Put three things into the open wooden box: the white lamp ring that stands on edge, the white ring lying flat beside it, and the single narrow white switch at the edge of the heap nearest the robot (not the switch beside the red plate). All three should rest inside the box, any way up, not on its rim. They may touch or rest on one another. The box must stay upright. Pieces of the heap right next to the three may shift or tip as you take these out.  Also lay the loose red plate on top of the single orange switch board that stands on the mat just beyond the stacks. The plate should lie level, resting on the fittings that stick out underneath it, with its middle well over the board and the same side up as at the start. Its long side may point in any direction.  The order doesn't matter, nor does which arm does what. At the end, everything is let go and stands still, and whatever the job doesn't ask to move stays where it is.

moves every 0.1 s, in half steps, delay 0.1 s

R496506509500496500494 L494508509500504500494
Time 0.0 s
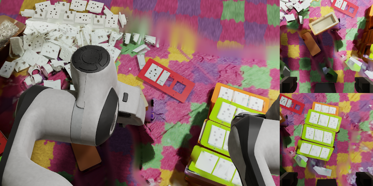C565 R573732327500600500599500484078e555645213 L473734339501600496599499486078e456645228

R491514518500492500494 L487514517500508500487
R480534545500482500487 L470536543500520500487
R471554569498470500487 L452558565500530500491
R456580598496458501487 L430584591498540502492
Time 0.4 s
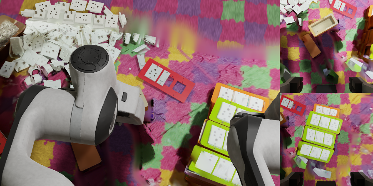C565 R571733331500600503599500490051e556644218 L471735342501600499598498479054e456643233

R449598622494450501489 L416604610496548503500
R444610639492446502487 L408614624494552503500
R443616646490444500500 L403618631495554505500
R442618650490444500500 L402620633495554507500
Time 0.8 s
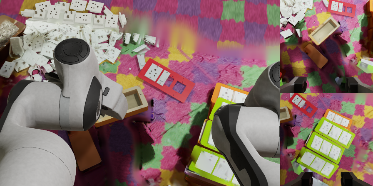C565 R563745347500600503599499515041e559640239 L460749357503600500590498456053e457640254

R444616650492444500500 L404618633495556507500
R444614650494444499500 L408616632497556505500
R445612647496442499500 L412616633496556503500
R445612647496442499500 L412616631498554500500
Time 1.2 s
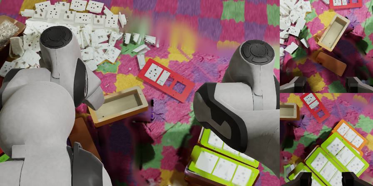C565 R555760367499600501591501542041e559642268 L447764375500600499573500432053e459642282

R447612645498442498500 L410616632498554500500
R447612647498442498500 L410618632498554500500
R447612647497442496500 L414618633500554498500
R447614647497442496500 L418618634499554496500
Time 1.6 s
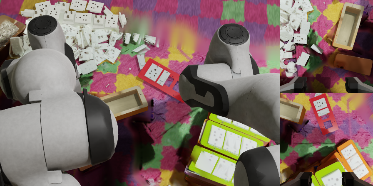C565 R545776389499600500573501569041e558655293 L431781395498600499548500413053e457655308

R445616645498444498500 L420618634501554496500
R449630634498454498500 L420622632501550496500
R454640621497464496500 L421624630501546494500
R466640598497476496500 L433622613499534494500
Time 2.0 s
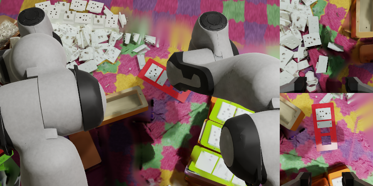C565 R539790405498600501557500582041e557670308 L421795410498600500527501404053e451670323

R473636581497486496500 L442618599499522494500
R483606558497492496500 L460594575499512496500
R490576545497494496500 L472572556499508496500
R496542529499494496500 L487542535497504496500
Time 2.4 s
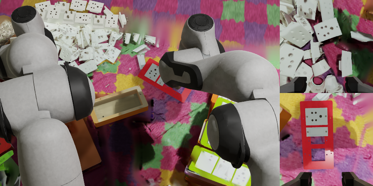C565 R535808413497600500554501584041e555685318 L413810422499600500520500402053e446686332

R500518518499494494500 L494520522
R500506512499494494500 L498506511
R501504506497494494500 L499502504
R503506504497496494500
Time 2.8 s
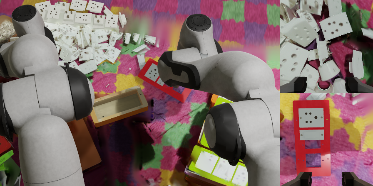C565 R534809415497600501554501584041e555689320 L412812424499600500519500402053e445691334

R502508502497496494500 L498506498
R502510502 L498506500
R500510502 L498506500
R500508502 L498504502
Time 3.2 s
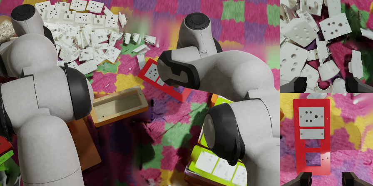C565 R534809415499600499552501585041e555690321 L412812424500600499519499402053e444691334

R500504502 L500504502
hold
hold
hold
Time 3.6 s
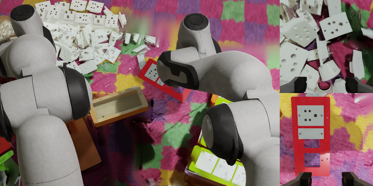C565 R535810416500600499552501585041e554691321 L412812424501600499519499402053e444692334

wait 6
R500508498 L500500498500494502500
R498518500 L502502500500486502500
R496542501 L506506499500470502500
R494564501 L508510500500454502500
R495582505 L513516502500448502500
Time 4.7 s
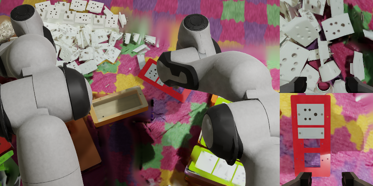C565 R534813415500600498552502585041e554693322 L413813424501600499528499404053e444692334

R496592511 L513520502500446502500
R497580515 L511534504502458502500
R497566517 L505548505502472502500
R497546517506500501500 L501546506502482502500
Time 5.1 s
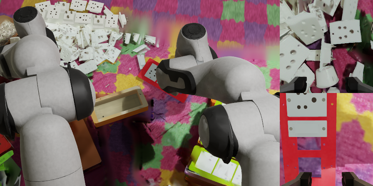C565 R534825414500600497552503585041e554700324 L415816423502600498546497411053e445694335

R497530517506500501500 L498542509505488503500
R498518511506500501500 L497528505505490503500
R498510502 L500514502505490503500
R498506502 L500504502504490501500
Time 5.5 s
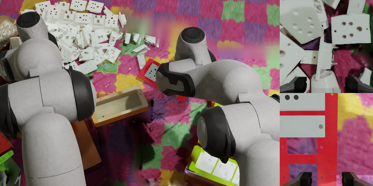C565 R534828414500600497552503585041e554704325 L415822423501600497547497412053e445698336

R498504502 L500498502504492501500
R498504502 L500498502504492501500
R498506500 L500498502505492503500
R498506500 L500498502505492503500
R500506498 L500498502504492501500
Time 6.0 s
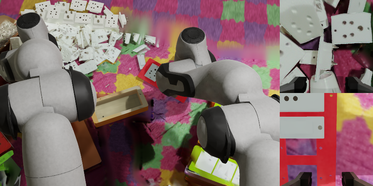C565 R534828415499600499552502586041e554704325 L414822423501600498548498412053e445698337

R500504498502500500494 L500500500502494502494
R502502498500502500494 L502500498500496502494
R500500500500502500487 L501500496500496502487
R500498500500502500487 L501500496500498502487
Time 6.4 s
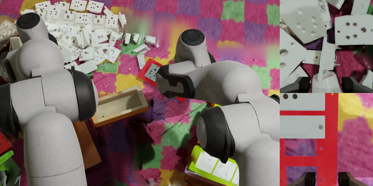C565 R534829415500600499552501586029e553704325 L414821424501600499550499413043e446698337

R500498500500500500487 L501500496500500500494
R500498500500500500487 L501500496500500500487
R500498500500500500494 L501500496500500498494
R500498500500500500494 L501500496500500498494
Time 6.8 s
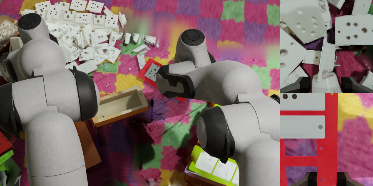C565 R534829415500600499552501585024e553704325 L414821424500600500550500414041e447698337

R501486496500500500494 L503488493500500498494
R500476492500500500504 L504478489500500498504
R502438489 L504444489
R502400489 L502408491
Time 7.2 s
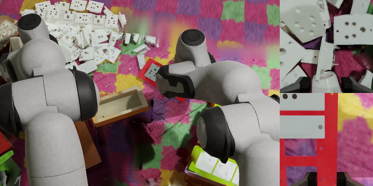C565 R534828415499600500552501585024e553701324 L415821422500600499551499414041e447695336

R504356489 L515386491500504500500
R506324487 L528376484
R528334478494496499500 L565404467496512501500
R551356472494492501500 L595436453494518501500
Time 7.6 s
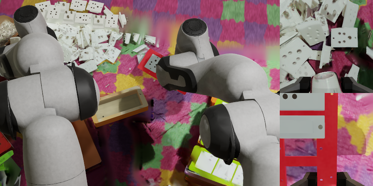C565 R535809417501600502552498585024e555691321 L417806423501600502550501414041e449686333

R597402463492484502500 L627468438494524501500
R633442460493476504500 L644488433496528503500
R660470452492472502500 L654496431499530504500
R667482449492470500500 L656494431499532504500
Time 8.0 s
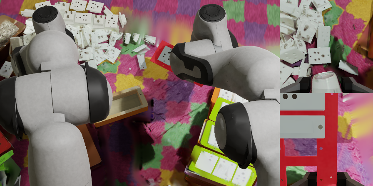C565 R552797414502600501546499589024e561679316 L438804414502600500541499409041e457676328

R665484445493470495500 L654490433499530504500
R656482443493472493500 L651486438501530504500
R642482444495474493500 L649484440501530504500
R634484445495476493500 L647484441502530502500
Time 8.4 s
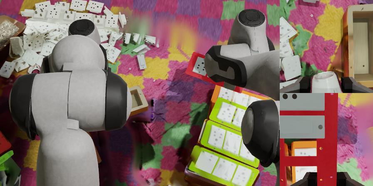C565 R579797407507600497535500594024e572676313 L462806404501600499528498404041e466671325

R613490453497482494500 L636488447502526502500
R596498461498486498500 L623492453502524502500
R562514474500490500500 L595498465501516504500
R535530483500492502500 L573502476501512504500
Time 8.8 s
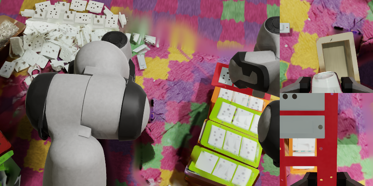C565 R596798401510599497530500595024e578675311 L483806395501600498518498402041e473668322

R512544489500494502500 L550508486503508504500
R499558496498494502500 L538514495502506502500
R498562498498494502500 L525526501502506502500
R498560500498494502500 L516538507
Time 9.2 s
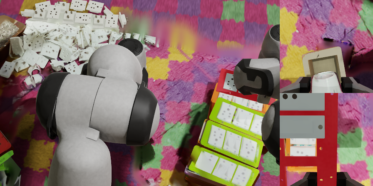C565 R597805399509599496529501596024e579678312 L489808392501600498516498401041e477669321

R500548498 L511544512
R502538498 L509548515
R502528502 L512542518
R503524504 L512536522
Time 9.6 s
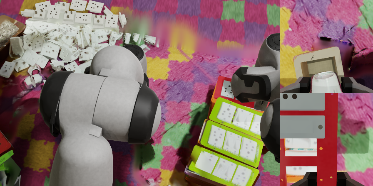C565 R597812397509600496529501596024e580681314 L489814390500600498516498401041e478671323

R503514506 L513524526
R502508508 L514514528
R502504508 L513508526
R502502510 L513506526
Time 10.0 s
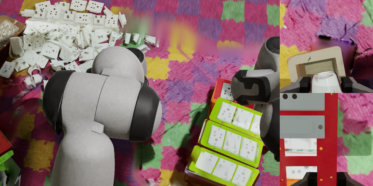C565 R596814397509600496528501596024e580682314 L489816390500600498516498401041e478674325

R504502509 L513504524
R504502509 L513506524
R504502507 L510506520
R502502508 L507506513
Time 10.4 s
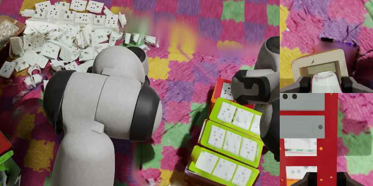C565 R597814397509600496528501596024e580682315 L491816392500600500514500401041e478674325

R501502506 L499506506
L496502503
L496498499
L498496498
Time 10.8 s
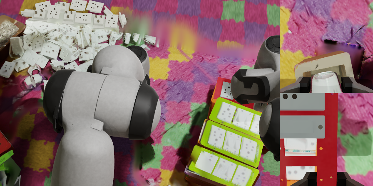C565 R597814398509600497527501596024e580683315 L491817394500600500514500401041e478676326

L501496496
L503496495
L501496496
L500494498
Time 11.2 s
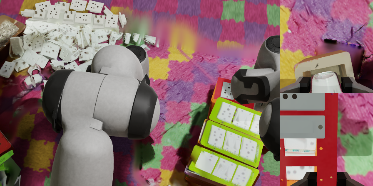C565 R597814398509600497527501596024e580683315 L491817393500600499514499401041e477676326

L500494498
L500494498
L500494498
R500498498500500500516 L500494498500500500515
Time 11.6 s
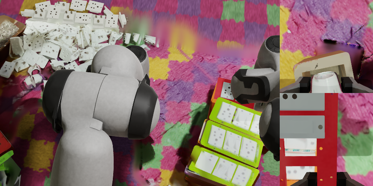C565 R597814398509600496527501596024e580683315 L491817393500600499514499401041e477676326

R500498498500500500516 L500494498500500500515
R500498498500500500512 L500496498500500500511
hold
hold
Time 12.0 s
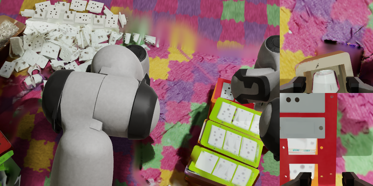C565 R597814398509600496527501596040e580683315 L491817394500600499514499401055e477675326

L499500496
L499500496
L499500496
R499488496 L498488492
R499476496 L498476488
R497440496501500504500 L494448491500496500500
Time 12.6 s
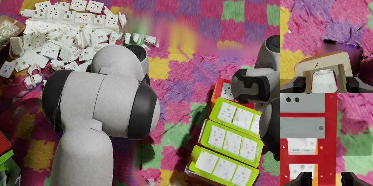C565 R597814398509600496527501596040e580682314 L491816393500600499514499401055e477674325

R497408494502500510500 L491426494500494500500
R494384491505502515500 L473430499500476500494
R493372485504502520500 L454444503500460500494
R494394481503502518500 L428470508500438500487
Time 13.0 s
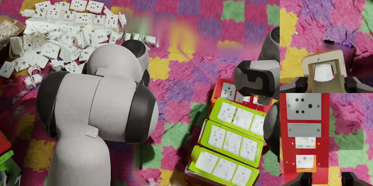C565 R597800400506600498526500597040e581676310 L489807393500600499521499402046e476669322

R493422477503502516500 L411490511500422500492
R490460480502504512500 L401502515500412500495
R486488480500504510500 L400506518502406498506
R487502484500502508500 L402506521502404498500
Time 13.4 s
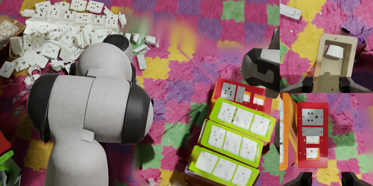C565 R598790399503600499526500597040e582669305 L474805394499600499559500419035e473666320

R487504488500502508500 L405508523502404498500
R490502492502502508500 L403508525502404498500
R493500493502504508500 L404510531502404498500
R495500493501502506500 L405514535502406498500
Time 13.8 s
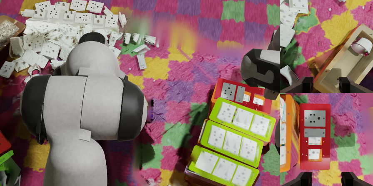C565 R597791398501600499526501596040e582669305 L459804395500600500590500457035e470667321

R497498494 L408518538500410498500
R497498496 L406536539500430500500
R498496498 L404550541502448500500
R498496500 L422556538502468500500
